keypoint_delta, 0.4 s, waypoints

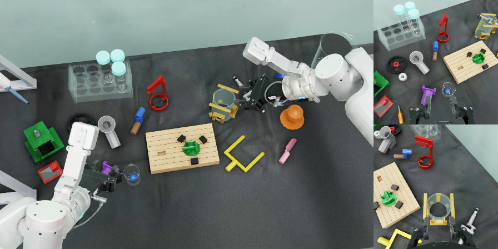R 134 963 549, -65 71 26, 37 0 93, 33. L -173 911 343, 20 70 68, 96 0 -28, 34. Camera 1083, 0 90 44, 100 0 0

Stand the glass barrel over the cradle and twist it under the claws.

R488514505497498498502499506 L500500500
